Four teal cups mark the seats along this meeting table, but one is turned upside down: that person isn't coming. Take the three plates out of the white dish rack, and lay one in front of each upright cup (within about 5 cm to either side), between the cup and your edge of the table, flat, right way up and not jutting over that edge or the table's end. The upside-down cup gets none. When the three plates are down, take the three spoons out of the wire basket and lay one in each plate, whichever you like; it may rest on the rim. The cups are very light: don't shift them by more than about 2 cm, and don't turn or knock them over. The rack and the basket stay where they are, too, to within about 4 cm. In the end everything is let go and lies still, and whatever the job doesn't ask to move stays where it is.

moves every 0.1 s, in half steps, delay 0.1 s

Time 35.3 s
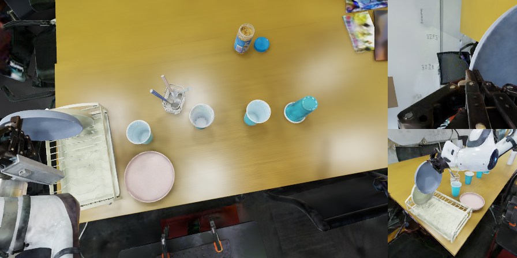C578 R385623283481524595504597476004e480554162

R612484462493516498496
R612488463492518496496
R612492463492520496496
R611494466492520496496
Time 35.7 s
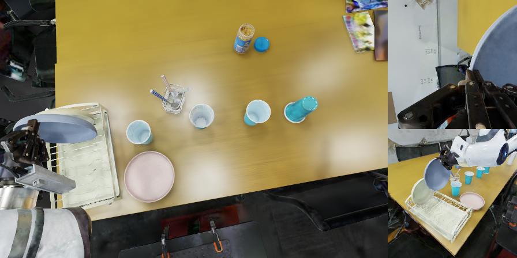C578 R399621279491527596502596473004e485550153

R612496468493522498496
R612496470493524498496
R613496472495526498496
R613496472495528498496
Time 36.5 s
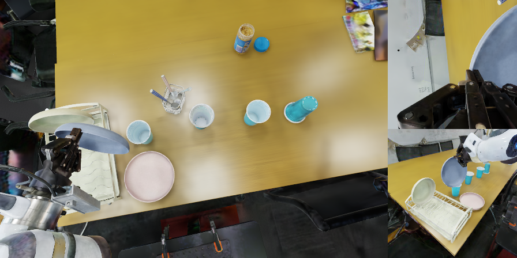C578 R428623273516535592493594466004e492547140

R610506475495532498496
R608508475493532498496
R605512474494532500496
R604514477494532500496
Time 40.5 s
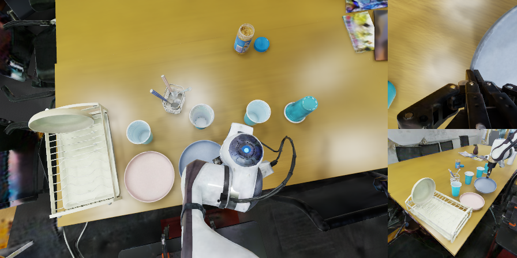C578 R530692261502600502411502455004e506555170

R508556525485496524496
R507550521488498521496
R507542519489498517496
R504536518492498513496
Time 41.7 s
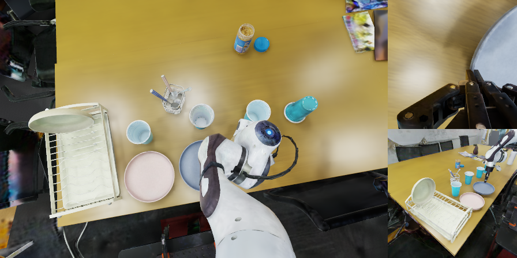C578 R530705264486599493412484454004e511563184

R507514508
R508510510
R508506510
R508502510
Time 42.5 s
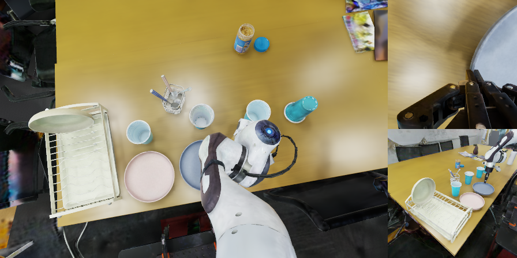C578 R531706265486599493412484455004e511565185

hold
hold
hold
hold
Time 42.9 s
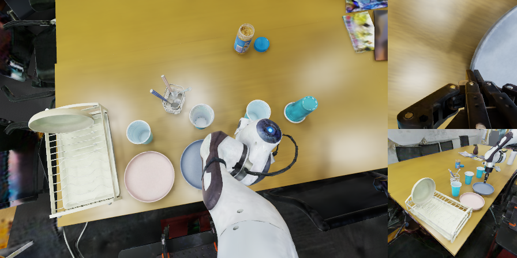C578 R531707265485599492413483454004e511565186

hold
hold
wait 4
R501496497500500500530
R501496497500500500530
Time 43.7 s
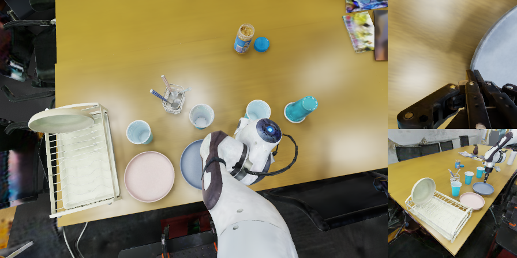C578 R531707265485599492413483454005e511565186

R501496497500500500529
R499494498500500500519
R502476499500500500510
R502458499
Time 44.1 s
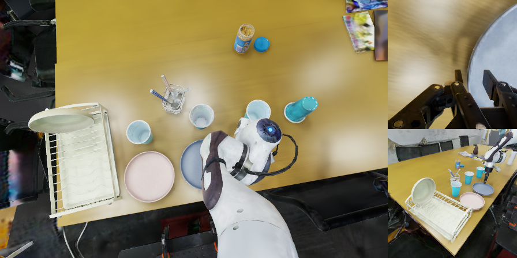C578 R531707265485599492413483454034e511565185

R487434498
R470420493
R447422489
R428432482
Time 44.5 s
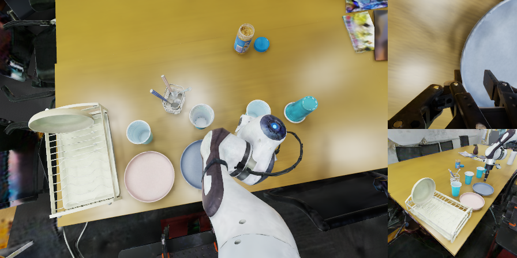C578 R528697266483598493414481453034e510561181

R413448475
R409460470498502494500
R410468467499502492500
R414472466501500489500
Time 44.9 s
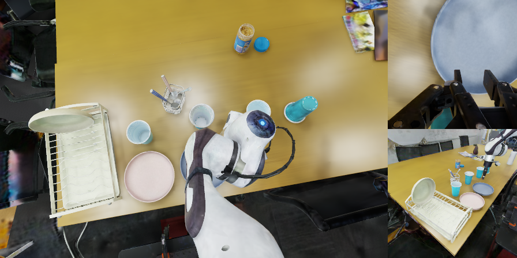C578 R514689266482598493414480453034e506557175

R416472465503498484500
R417472469506496481500
R418472471512494475500
R419472475517490471500
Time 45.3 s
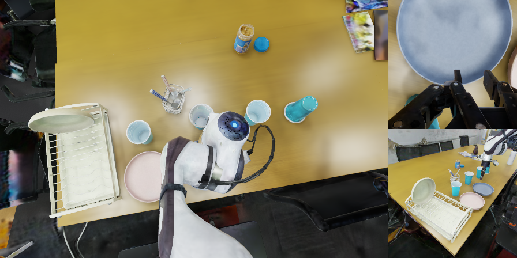C578 R501685262486599493415484449034e502554169

R418474477523486469500
R416474478527484467500
R416472478529480469500
R416472478530478471500
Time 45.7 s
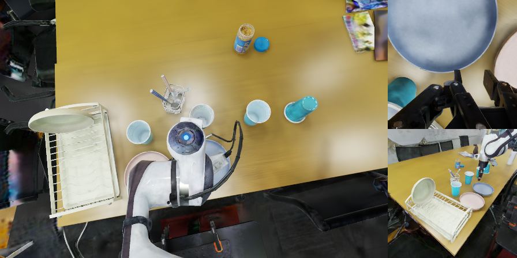C578 R488681260501600501420501440034e498551161

R415470481531476472500
R414470483531476474500
R410470484532474476500
R409472487531472479500
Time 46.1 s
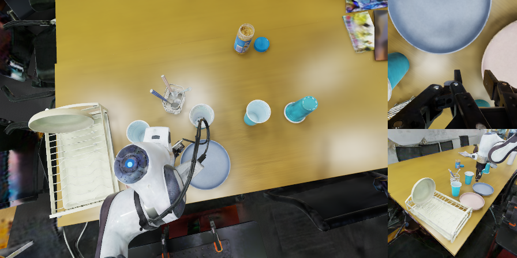C578 R476676259514598514430520431034e496549155

R405472488531472481500
R404472493530470483500
R401472496531468485500
R399472497531468487500
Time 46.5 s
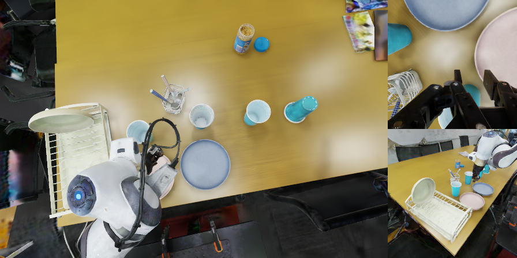C578 R463671258522593528445536425034e494549151

R398472499530466490500
R396472500531466491500
R394472505532466493500
R391472510532464493500
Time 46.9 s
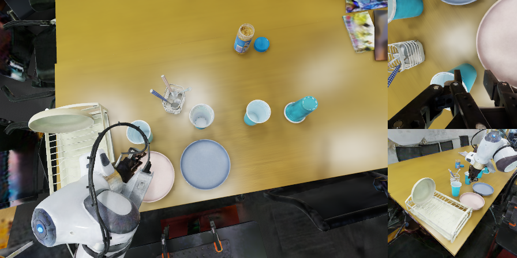C578 R451667259523587544461550423034e492548149

R388472513530464496500
R384474514531462498500
R381478516530462500500
R379482516530462500500
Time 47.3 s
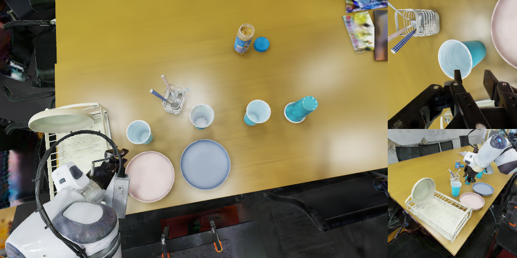C578 R438661262519577561478564426034e490548149

R376488515528460503500
R372490517528460503500
R372492515529460505500
R370494511527460505500
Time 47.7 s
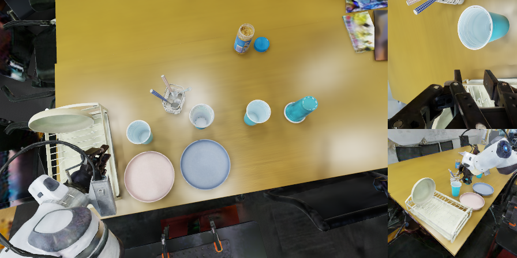C578 R425655265509565576493576436034e489549151

R372494508527460505500
R372496508530460507500
R374494508530462507500
R375496507528464507500
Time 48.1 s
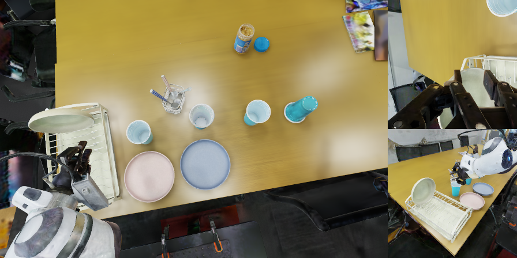C578 R411651269495551586504586450034e486550155

R375498505523468507500
R375498505519472506500
R377502504513478506500
R381504505509482507500
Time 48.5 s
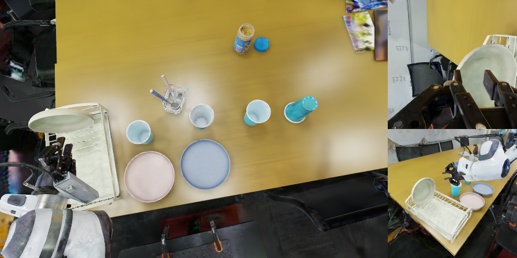C578 R397646272484539591509592462034e483552160

R405514501504486507500
R415518500499488504500
R423522499497490503500
R432522498497490503500
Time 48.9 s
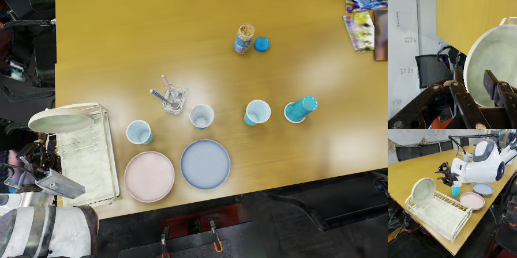C578 R387643274481535592508594466034e480554164

R437524501496490501500
R443528501496492499500
R449530499495492498500
R455534499495492498500
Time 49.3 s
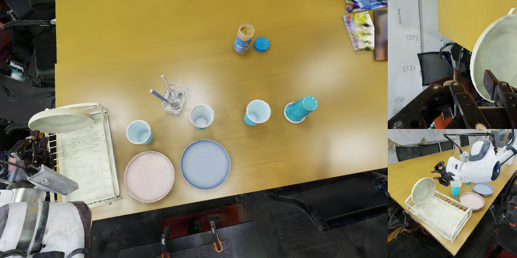C578 R383642276480534592507594466034e478556167

R461538499495492498500
R466540499495494498500
R466540501495494498500
R467540503495492498500
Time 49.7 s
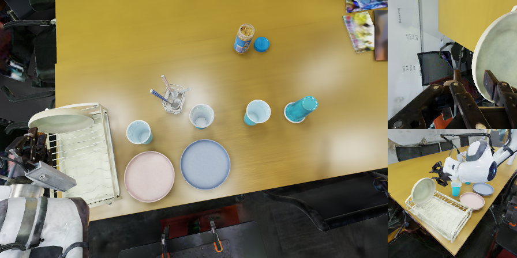C578 R381643279480534592507594466034e477557169

R468536498496492499500
R470534493496492499500
R473532490496492499500
R475530488495492498500
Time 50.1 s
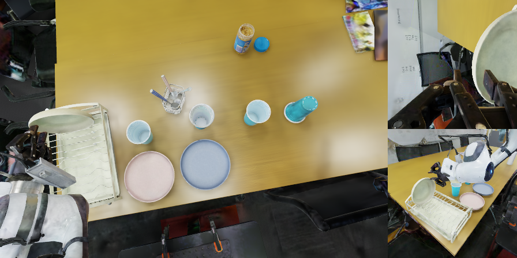C578 R380644280481535592507594466034e476558171

R476530485497492497500
R476530485497492497500
R476528487497492499500
R480518490497492499500
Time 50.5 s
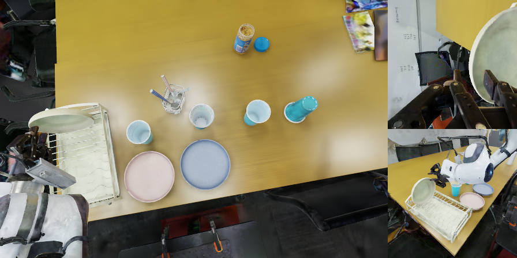C578 R379646279480536591508593465034e476559171

R488508496
R496500499
hold
hold
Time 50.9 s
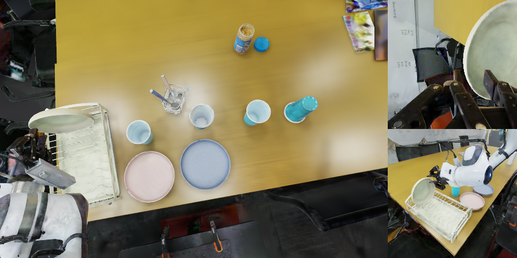C578 R377648279478536590510593465034e475560172

hold
R501498496
R501498497
R503498497
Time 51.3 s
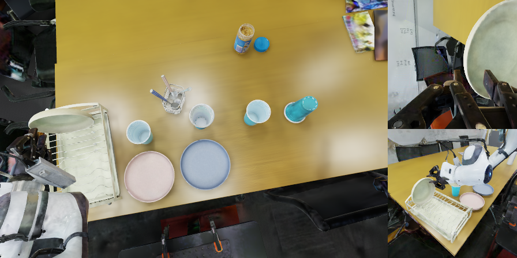C578 R377648279477537590510593464034e475560173

R503498497
R503498497
R503498497
R499506515505502502500
R492514532508502504500
R487524555515502506500
R483534574519504506500
R478538577519504506500
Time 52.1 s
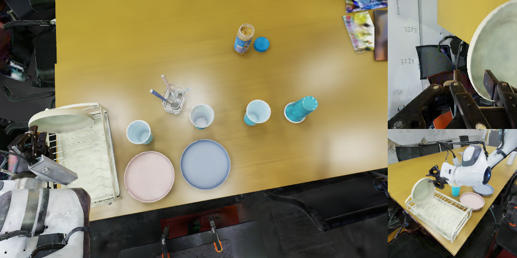C578 R377648283475531592508595470034e474562175

R475538574516504505500
R473530564510504505500
R475522555508504504500
R478514546505504502500
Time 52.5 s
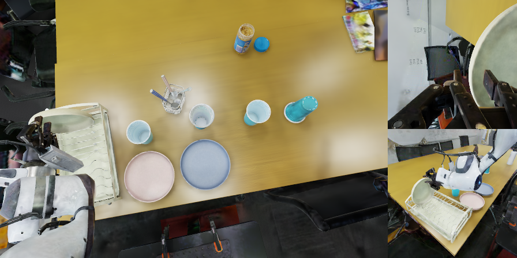C578 R375653292475526593507596474034e471567181

R482510540504504501500
R486510532
R486510528
R491510522504504499490
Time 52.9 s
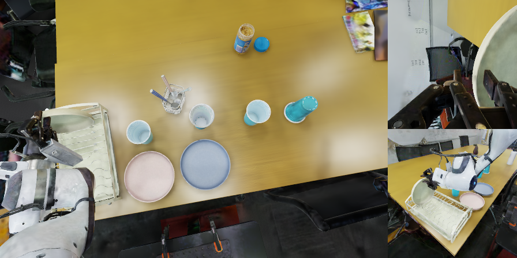C578 R374653295476525594505597475034e470570184

R491510518504502499490
R492510513503502497493
R494508513
R495508510
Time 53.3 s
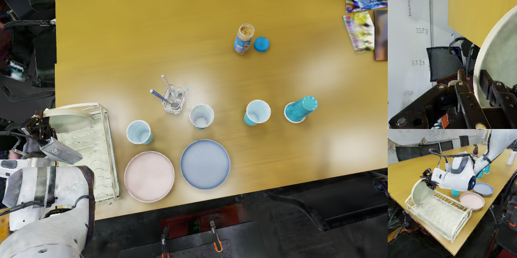C578 R373654296475525594505597475024e469571185

R495508510
R497508510
R498506507
R499502504
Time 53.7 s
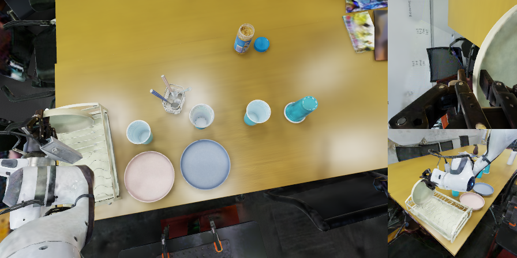C578 R372655297476525594506597476024e469572186

hold
R500498500500502500476
R502496499500502500476
R502498499498502501479
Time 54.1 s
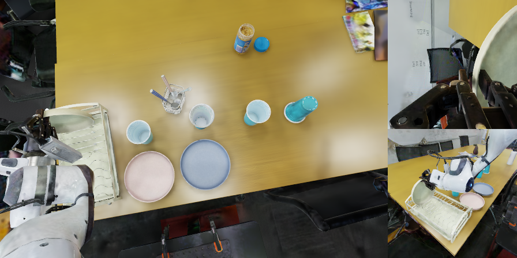C578 R372655298477524594506597477011e468572186

R504500499498502501489
R504500499498502501495
R504500499498502501495
R504498499498502501495
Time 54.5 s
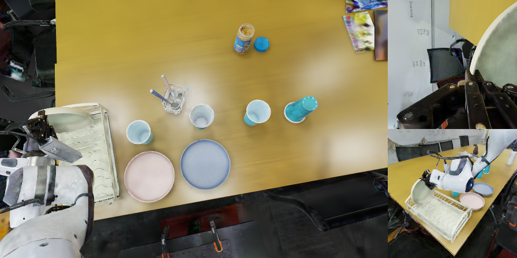C578 R372655298477524594506597477004e468572186

hold
hold
hold
hold
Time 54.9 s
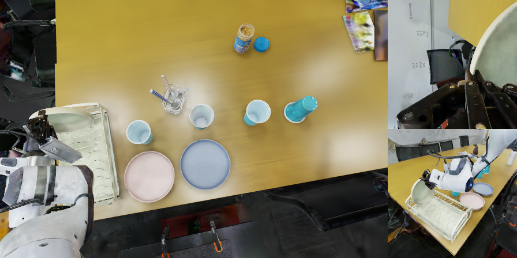C578 R372655298477525594506597476004e468572186

R501480497
R499460498
R499422496
R499390496
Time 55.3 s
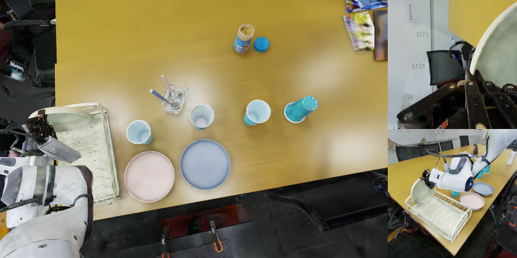C578 R373652298479525595506597476004e469571185

R500370494
R502362493
R506378492
R506400494
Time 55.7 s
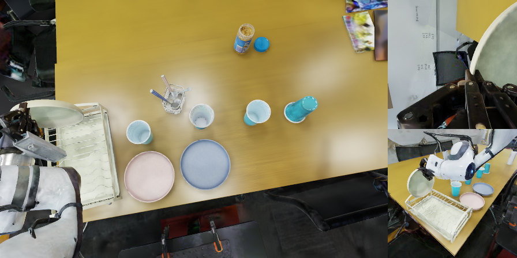C578 R372633298479524595505597477004e471566180

R507440496
R506472498
R504494499
R504504499
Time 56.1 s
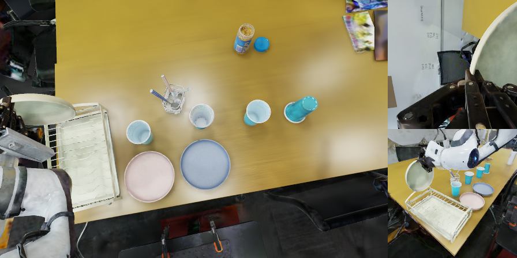C578 R372625298479524595505597477004e473563177

hold
hold
hold
R499496496
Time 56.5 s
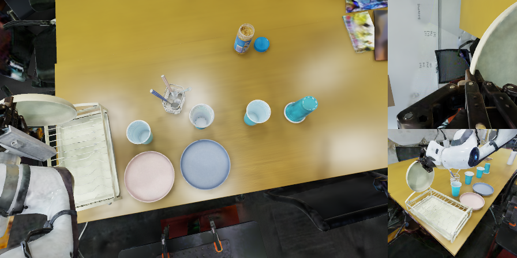C578 R373625298477525594506597475004e474563177

R499496498
hold
hold
hold
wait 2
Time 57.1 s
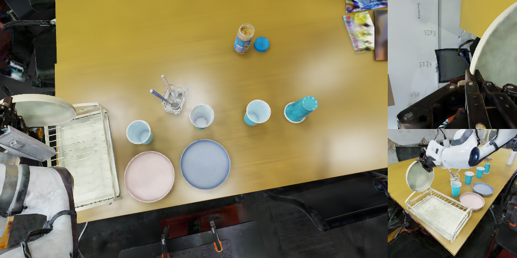C578 R372625298477525594506597476004e474563177

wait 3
R523504494
R545506491
R571510484
R588510478
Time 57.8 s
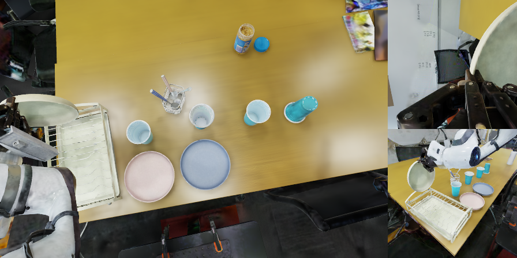C578 R376626297478526594507597476004e476561176

R597510475498502501495
R600510472496504499495
R601508467491508499495
R598508466489510498495
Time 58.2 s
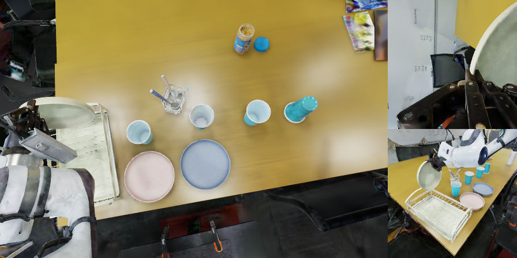C578 R390628296480528594510596473004e480557170

R601510467485516494495
R601512467482520491495
R599512468478522486495
R599512468476524485495
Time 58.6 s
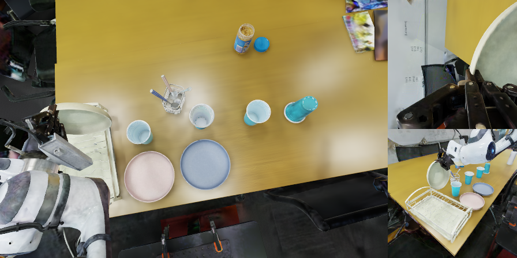C578 R404630292489536592511593465004e485553164

R600512470473528484495
R600512472473530482495
R602514471472532480495
R605514472471534478495
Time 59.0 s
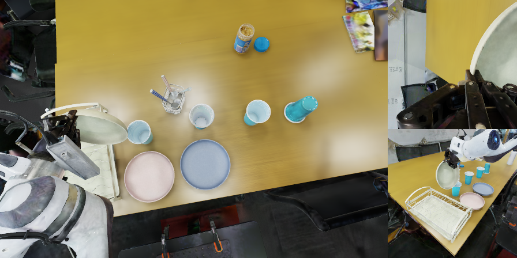C578 R418632289504550587512586450004e487551158

R605516472474536479495
R605516472474536479495
R603516473475536481495
R603516473475536483495
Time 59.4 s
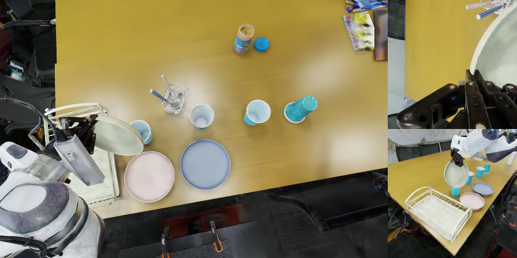C578 R432634285524559577510577437004e489550155

R603516473476536485495
R602516471476536487495
R600516472479534488495
R598514472480534490495
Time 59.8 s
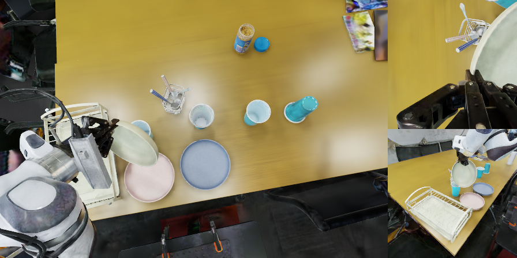C578 R447636282540565565503569428004e489549153

R598514471480534492495
R598512471480534492495
R596512471481532494495
R596512473484532495495
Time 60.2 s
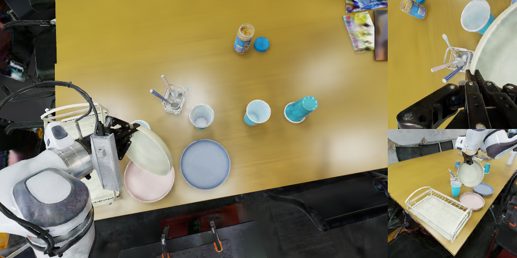C578 R462639279551569552493563423004e490549153

R595514474484532497495
R595516474485532499495
R593518474485530501495
R593520476486530503495
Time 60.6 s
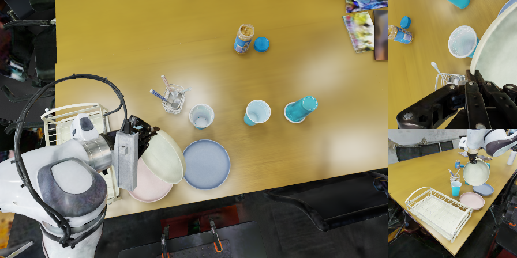C578 R476641276558571539481558421004e492549154

R591524477486530503495
R591524477487530505495
R588528480487528506495
R587530483488526508495
